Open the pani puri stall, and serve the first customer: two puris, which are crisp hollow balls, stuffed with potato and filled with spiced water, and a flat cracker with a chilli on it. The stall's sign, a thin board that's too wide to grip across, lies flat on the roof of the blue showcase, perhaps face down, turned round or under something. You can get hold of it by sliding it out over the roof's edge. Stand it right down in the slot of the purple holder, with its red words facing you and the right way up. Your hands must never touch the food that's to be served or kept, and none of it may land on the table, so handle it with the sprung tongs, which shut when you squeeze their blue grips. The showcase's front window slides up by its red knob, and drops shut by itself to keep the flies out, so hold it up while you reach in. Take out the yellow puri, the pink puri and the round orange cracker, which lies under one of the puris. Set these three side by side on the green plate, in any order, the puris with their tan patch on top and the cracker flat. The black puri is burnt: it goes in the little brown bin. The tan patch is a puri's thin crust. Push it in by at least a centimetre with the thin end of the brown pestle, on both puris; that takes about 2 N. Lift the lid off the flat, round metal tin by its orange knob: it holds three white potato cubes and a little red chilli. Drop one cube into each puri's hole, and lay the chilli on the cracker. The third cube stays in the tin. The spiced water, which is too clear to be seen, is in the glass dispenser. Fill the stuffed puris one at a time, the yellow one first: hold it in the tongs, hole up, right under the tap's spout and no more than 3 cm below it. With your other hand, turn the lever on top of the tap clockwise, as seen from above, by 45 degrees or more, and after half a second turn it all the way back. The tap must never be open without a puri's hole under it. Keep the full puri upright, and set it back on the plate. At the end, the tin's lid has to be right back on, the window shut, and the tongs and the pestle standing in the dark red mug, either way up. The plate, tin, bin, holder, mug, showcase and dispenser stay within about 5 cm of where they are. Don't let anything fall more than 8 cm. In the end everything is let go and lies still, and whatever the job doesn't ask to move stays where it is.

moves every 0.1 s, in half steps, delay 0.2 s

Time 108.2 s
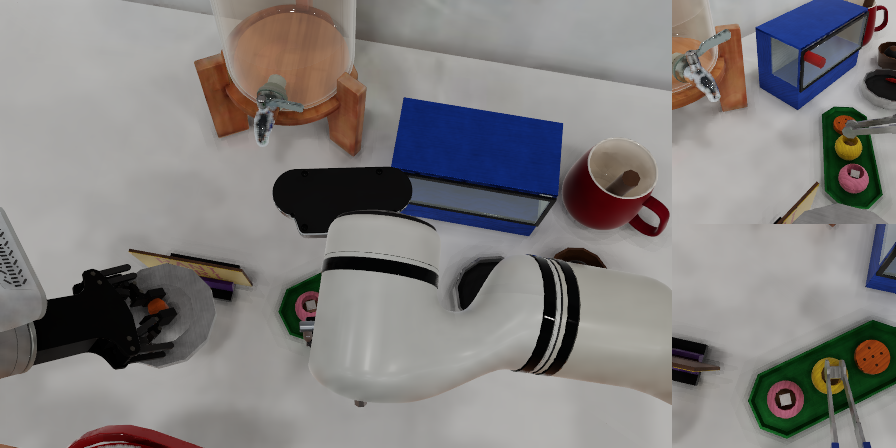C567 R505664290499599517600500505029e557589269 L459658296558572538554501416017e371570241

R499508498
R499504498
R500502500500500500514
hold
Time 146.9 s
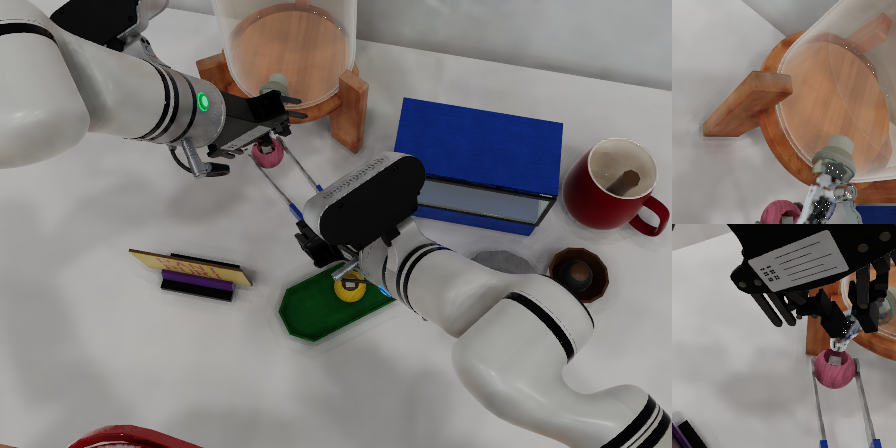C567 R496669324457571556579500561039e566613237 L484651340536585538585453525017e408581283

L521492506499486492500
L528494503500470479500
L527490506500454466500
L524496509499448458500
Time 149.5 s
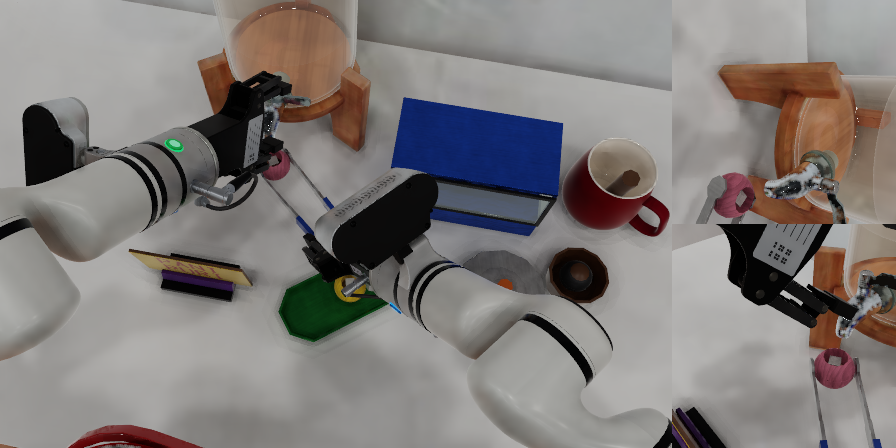C567 R498669318456571556579500561039e569614232 L485642338542561567517422560055e407607258

R514514451502504499500 L475492481e485504473
R515518443503506501500 L472490478e484506470
R511520444501506502500 L476492478
R514518445501506502500 L488496489
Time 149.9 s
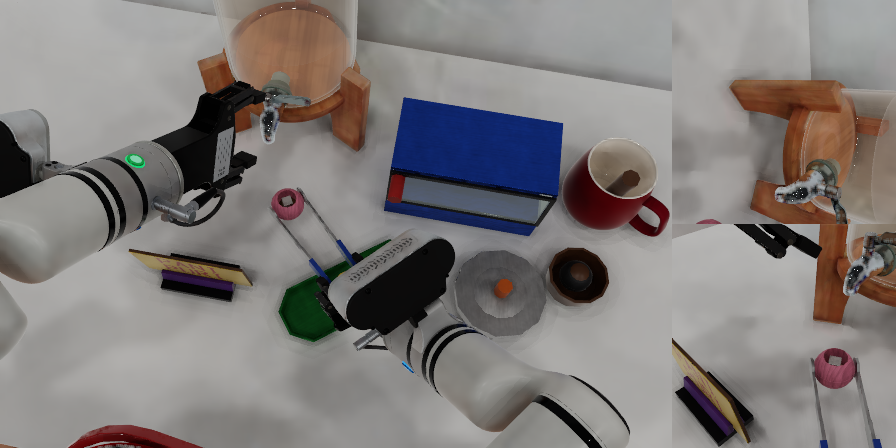C567 R501673307458570558581500559039e571615219 L479639333542561567518422560059e403607254

R514518439503506501500e470498402 L496498499
R513518443502506499500e461496405
R510518446499510503500
R507512451501506502500
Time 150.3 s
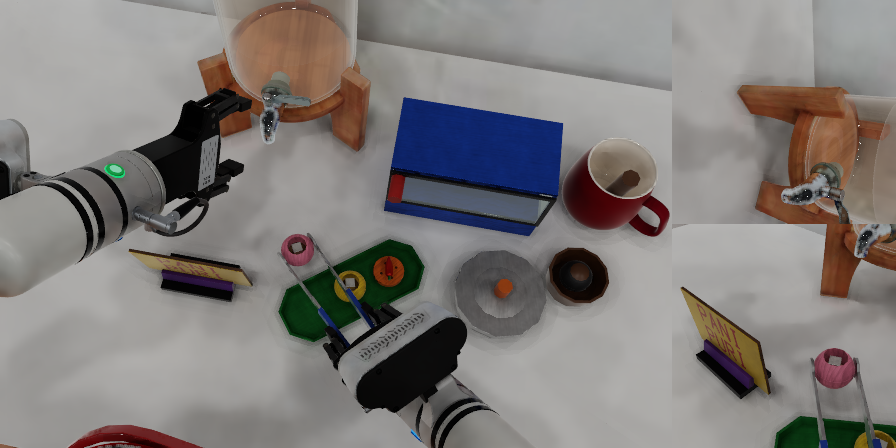C567 R504677295460570559582499557039e568615203 L477638331541562567517422561059e401607251

R510514455501504502500
R508510468e463484445
R505516477500504500500e459490459
R502520487497508505500 Le506508492
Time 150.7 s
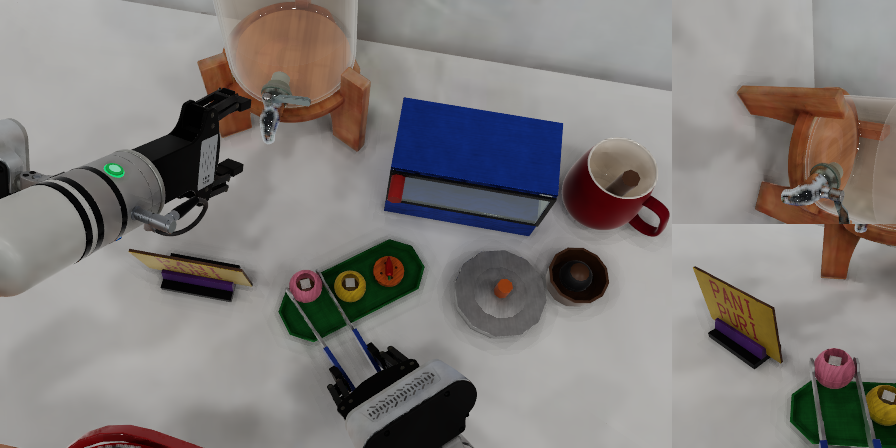C567 R505680285461569561584499554039e564612190 L477638332541562567517422561059e401607251

R501518491 Le508508491
R502514493e476496485 L503504497
R501508496e469498483
R500508500499506503500
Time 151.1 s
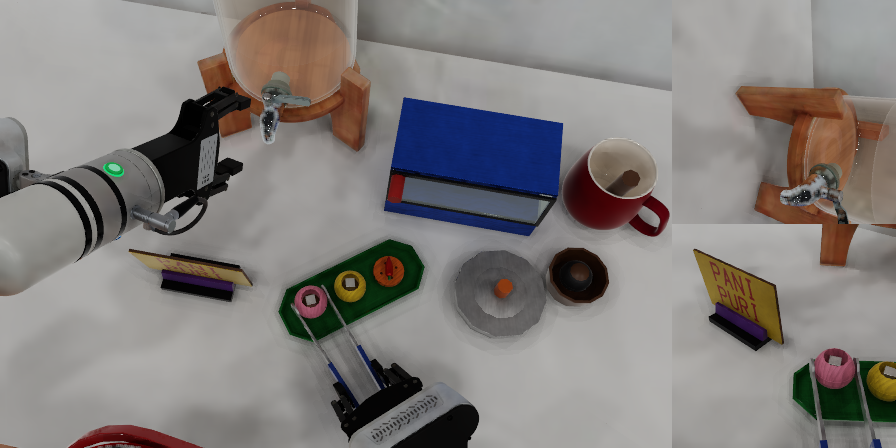C567 R506683282461569561585500553039e560611186 L477638332541562567517422561059e402608250

R499510503
R501514502
R501512502
R499504504
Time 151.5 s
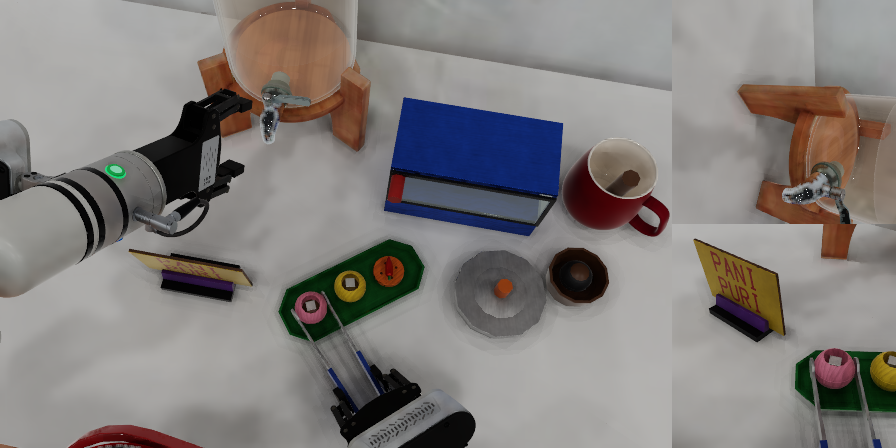C567 R506686282462569561585500552039e556611184 L477639331542562567517422561059e402608250

hold
R501500502500500500514
hold
Re491500497
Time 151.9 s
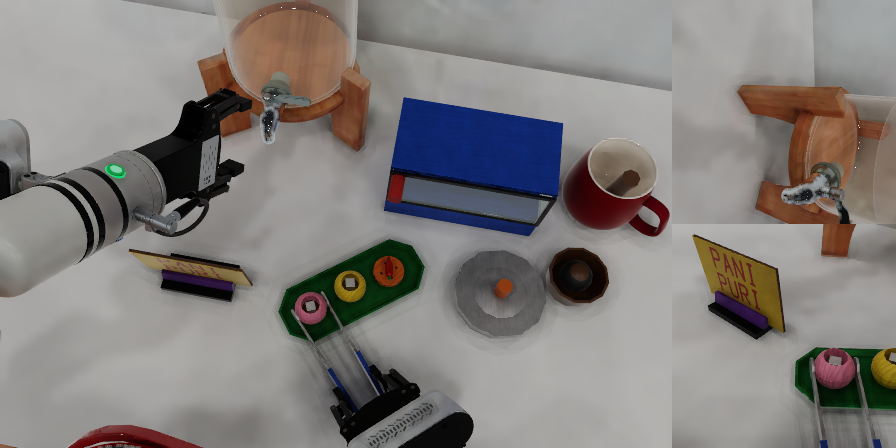C567 R506687282462569562585500552041e556611184 L477638331542562567517422561059e402608250

R500500500500500500492e491500497
R500500500499502503491
R500500500500500500494
hold
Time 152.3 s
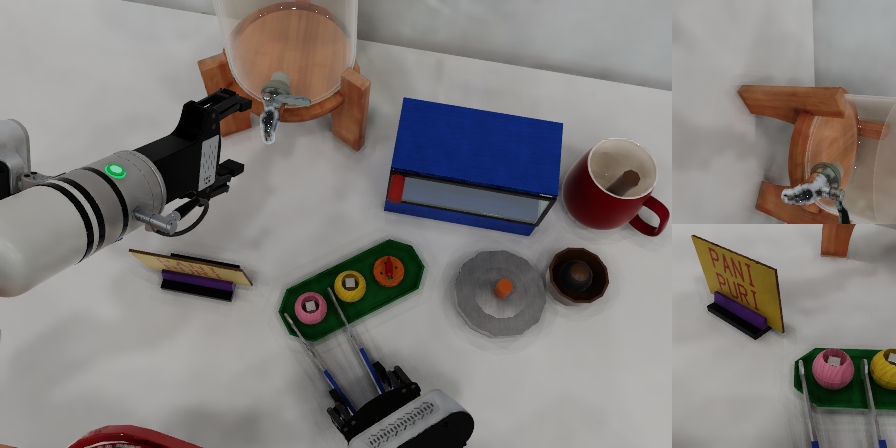C567 R506687282462569562585500552048e555611184 L477638331541562567517422561059e402608250

hold
hold
hold
hold
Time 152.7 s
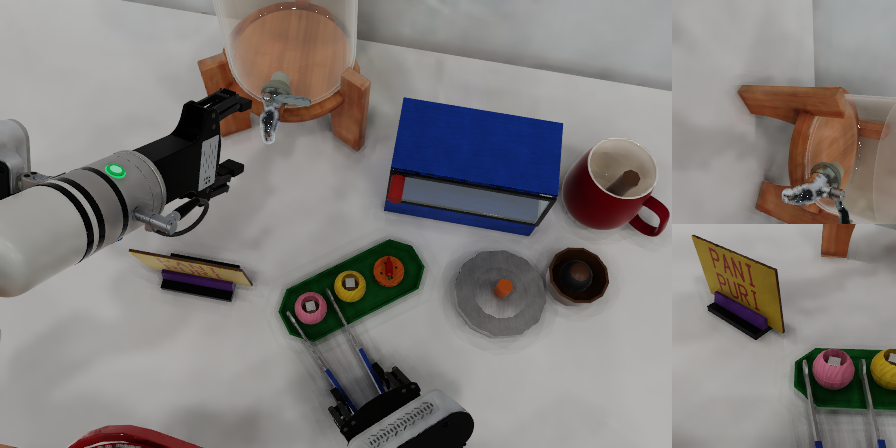C567 R506687282462569562585500552045e555611184 L477639331541562567517422561059e402608250

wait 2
R500474500
R500450500
R510428511505496496475
R519426513509490489475
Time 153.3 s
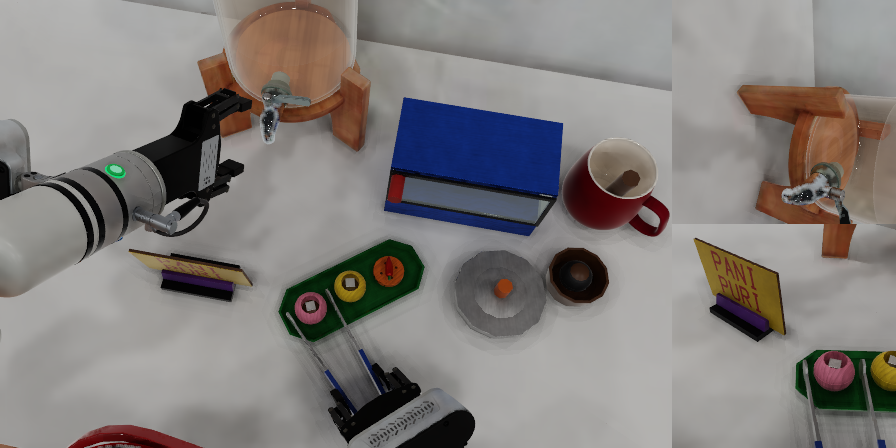C567 R506684282462569561585501552045e554611183 L477639331541562567517422561059e402608250

R546430538519476473484e525504513
R567438556527466462495e559510538
R572436567527466460495
R570436566524464458495
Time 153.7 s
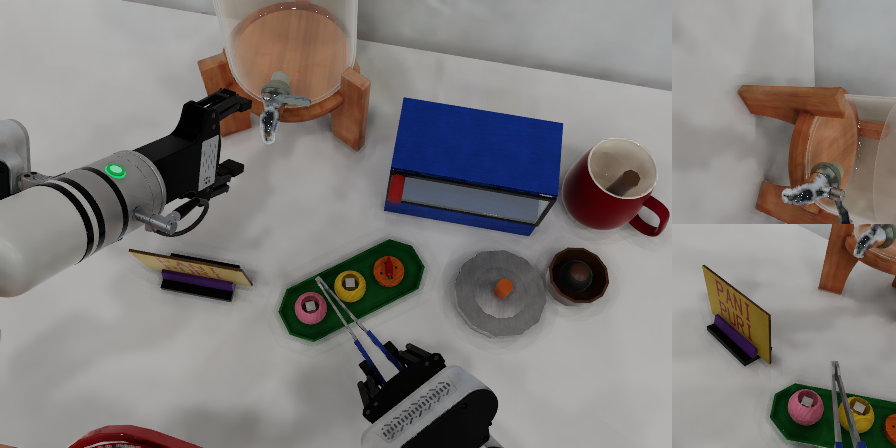C567 R513670287464568563577484561026e558610184 L477639331541562567517422561059e402608250

R568434568522464459505
R568436568520466458500e587486585
R572438571517466456500e582474591
R567438571515466457500
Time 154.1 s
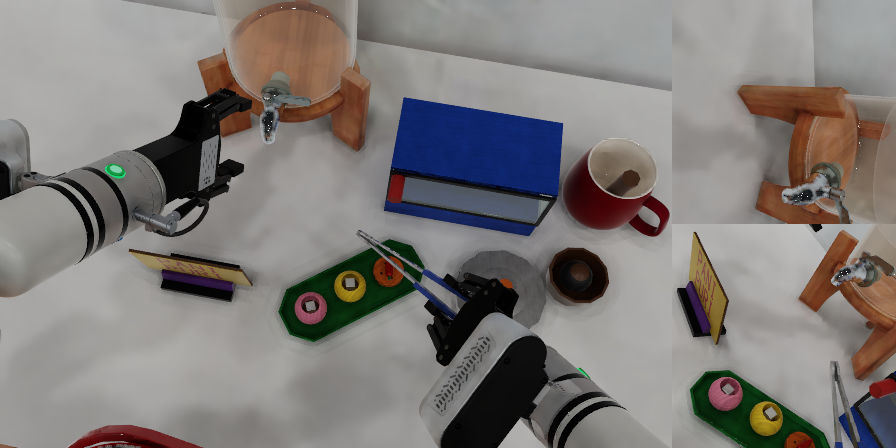C567 R528658301469568566552454572026e577610198 L477639331541562567517422561059e402608250

R572440571515466455500
R574442573514466453500
R579442573514466451500
R579442573513464449500
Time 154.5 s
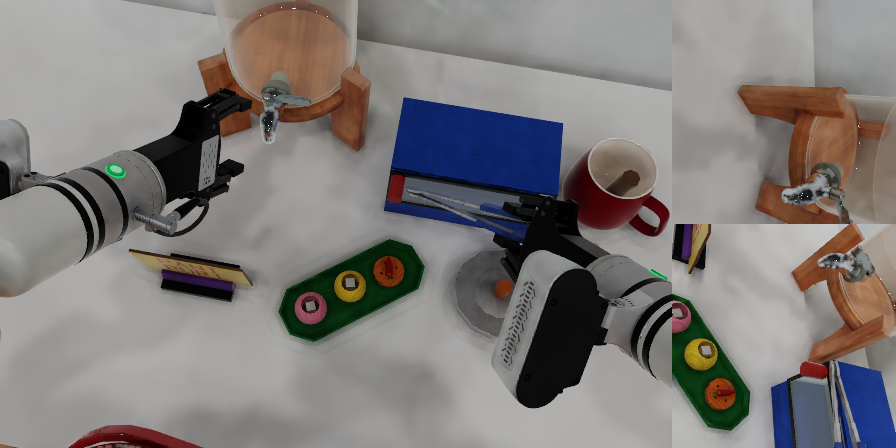C567 R542646314474570566516435575026e593600217 L477639331541562567517422561059e402608250

R581446575511462444500
R584448576509462443500e526414567
R583456574507456437500e513418565
R580462573504454436500
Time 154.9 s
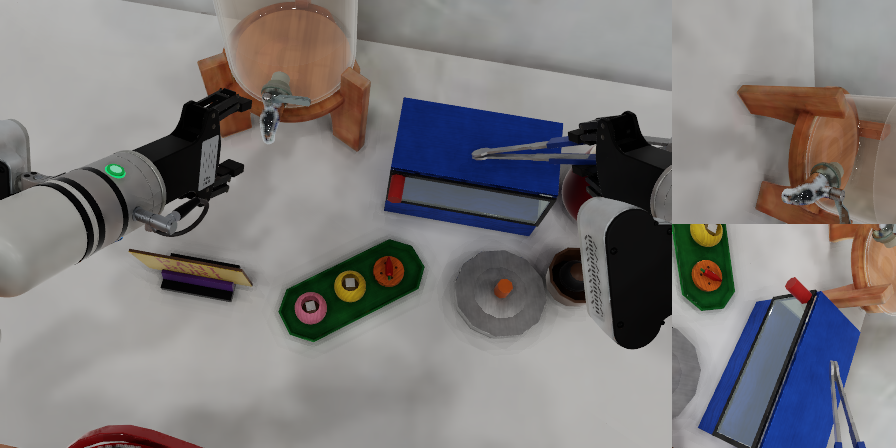C567 R558636328483573566469433567026e603583231 L477639331541562567517422561059e402608250

R572478561501452432500
R563490551499450433500
R546510531495452439500
R537522522494454443500
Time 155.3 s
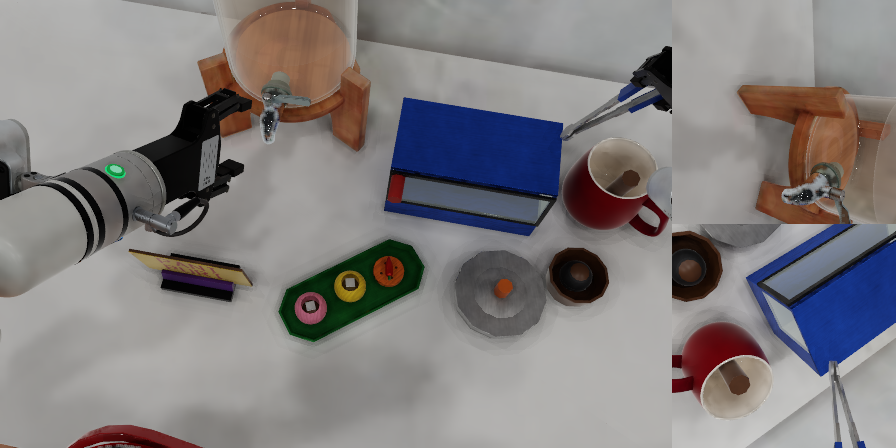C567 R574632341497578563420460545026e604569243 L477639331541562567517422561059e402608250

R523524512496464455500
R513522506496474468500
R503512503499486484500
R501502504
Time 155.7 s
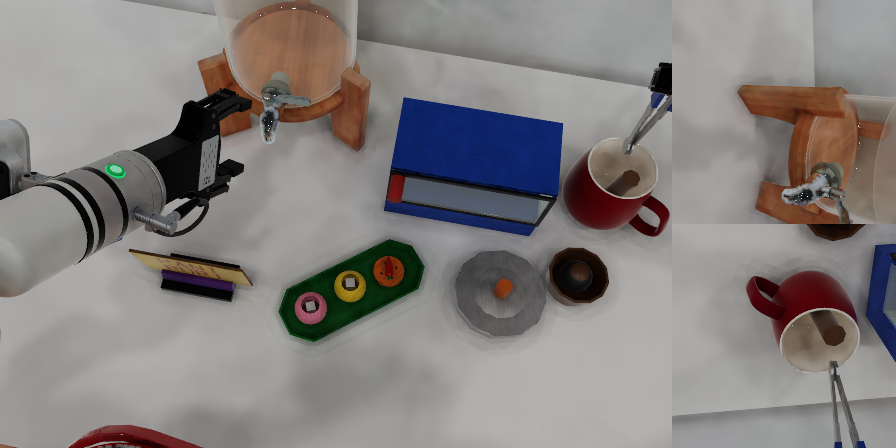C567 R581637344508580560402495519026e601565249 L477639331541562567517422561059e402608250

hold
hold
hold
hold
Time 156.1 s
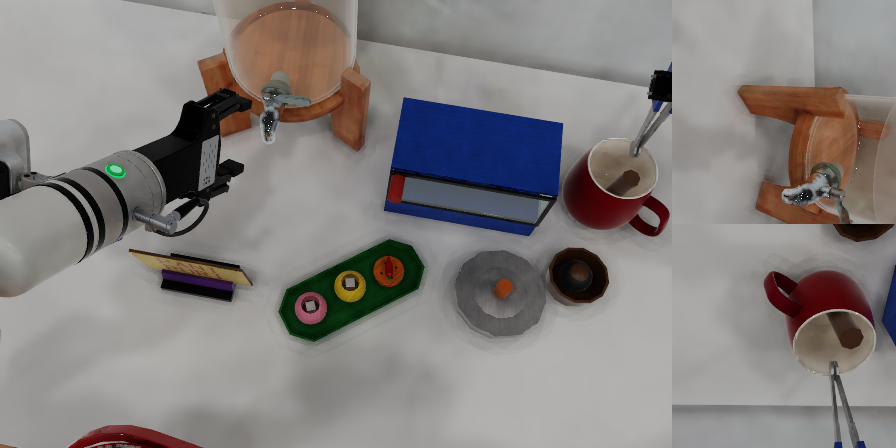C567 R582638344510579560401500516026e601566250 L477639331541562567517422561059e402608250

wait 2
R500514500502508499500
R501530497504518499500
R499550496504516499500
R497560497504512499500
R499570496502506499500
R497574499
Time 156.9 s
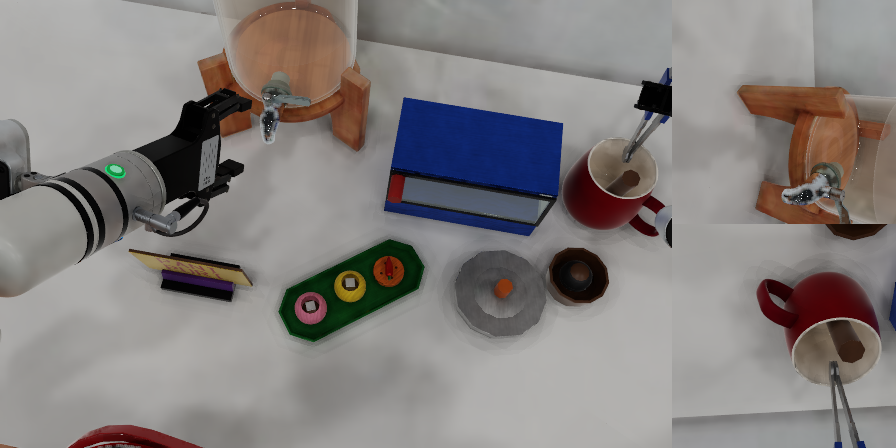C567 R582644344516577561404499526026e599571251 L477639331541562567517422561059e402608250

R501562497
R499546498
R500534500
R500528500
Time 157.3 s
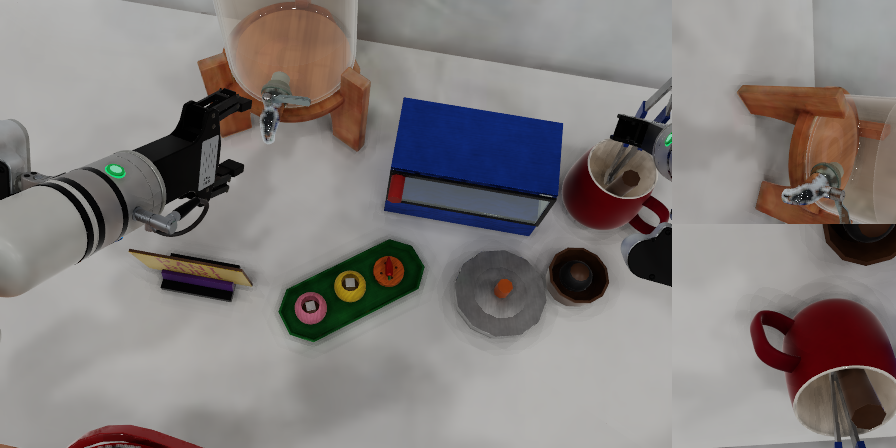C567 R582657344517577562404500527026e596580250 L477639331541562567517422561059e402608250

R502516499
R502506499
R504500499500502500535
R502500499500502500535
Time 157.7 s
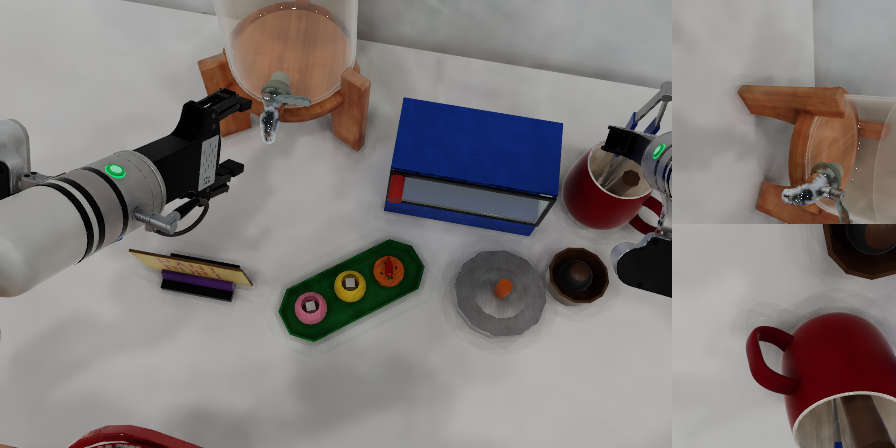C567 R581662344517577561404499527026e594582250 L477639331541562567517422561059e402608250

R502500499500500500523
R502500499500500500505
hold
hold
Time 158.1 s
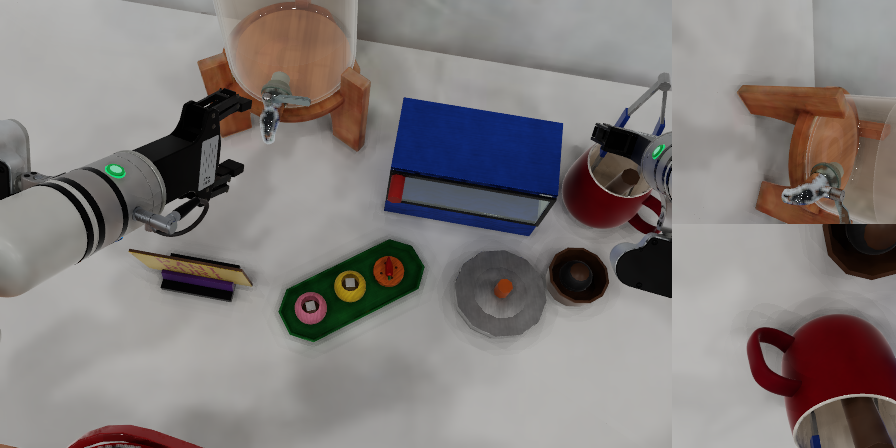C567 R581662344517577562404499528059e594583250 L477639331541562567517422561059e402608250

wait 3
R496482487
R491466473
R490450461
R491444454
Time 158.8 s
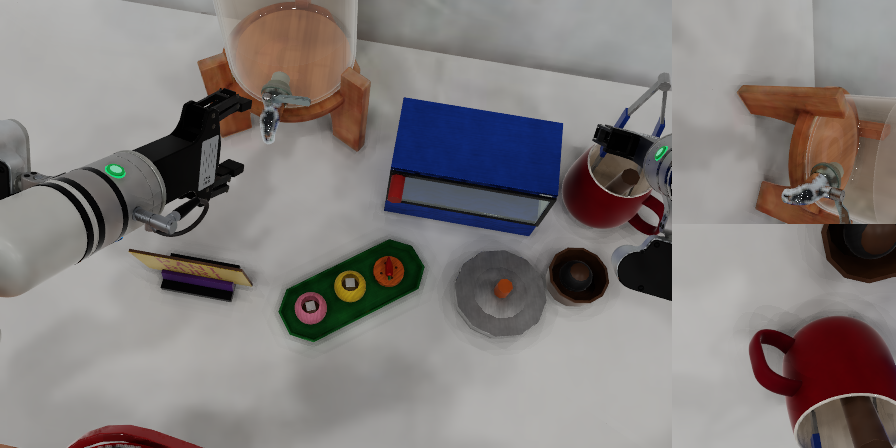C567 R581659342517577561404499528059e596581249 L477639331541562567517422561059e402608250

R492444456
R493450460
R496472476
R500492494
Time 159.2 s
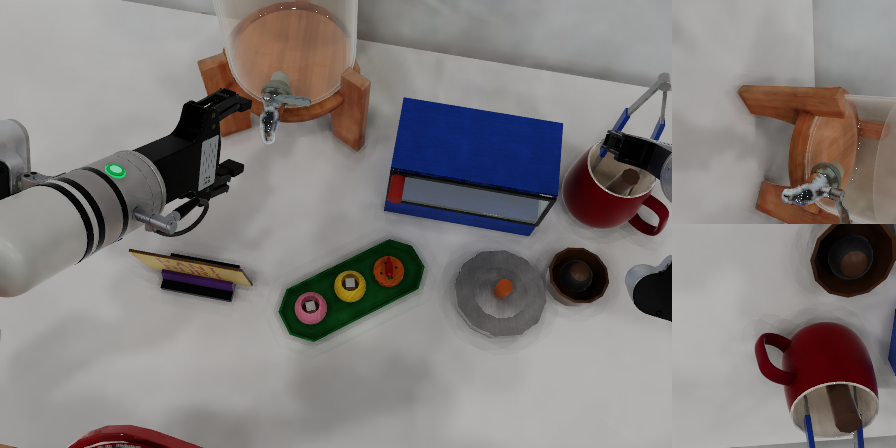C567 R578649333517577561404499528059e600576245 L477639331541562567517422561059e402608250

hold
hold
hold
hold
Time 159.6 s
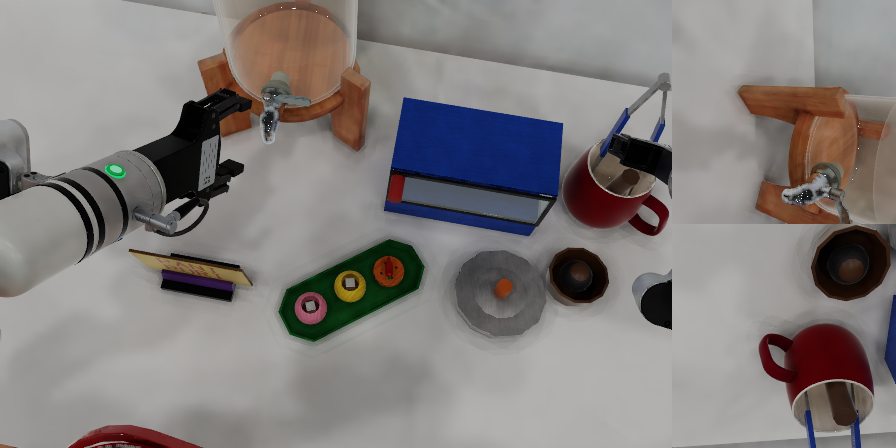C567 R578646331517577561404499528059e601575244 L477639332541562567517422561059e402608250

hold
hold
hold
hold
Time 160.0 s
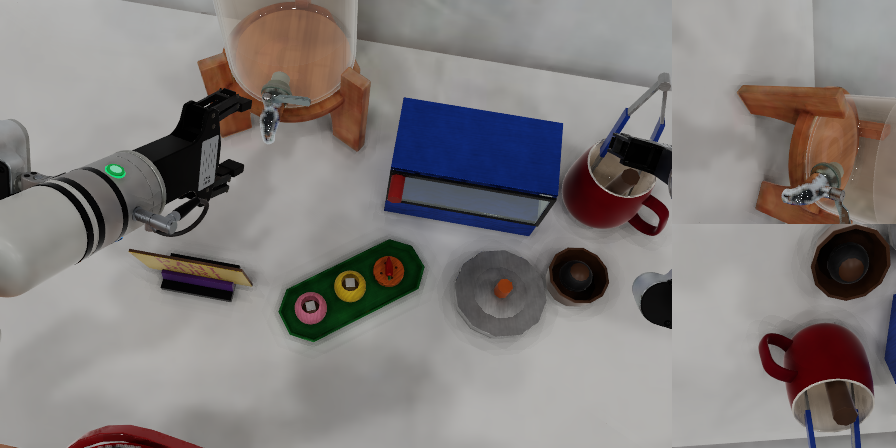C567 R578646332517577561404499528059e601575244 L477639332541562567517422561059e402608250

hold
hold
hold
hold
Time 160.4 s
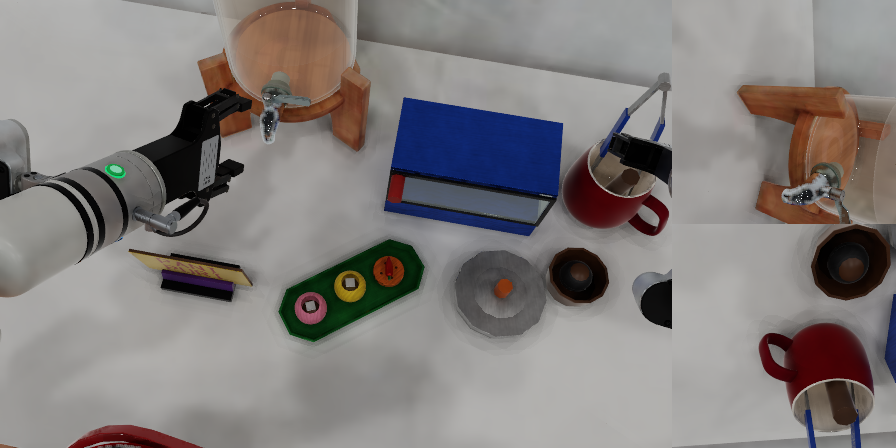C567 R578646332517577561404499528059e601575244 L477639332541562567517422561059e402608250

hold
hold
hold
hold
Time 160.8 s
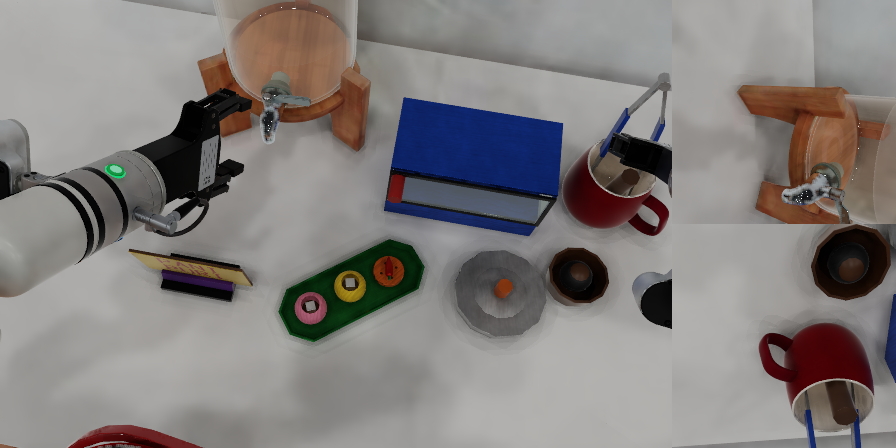C567 R578646332517577561404499528059e601575244 L477639332541562567517422561059e402608250

done
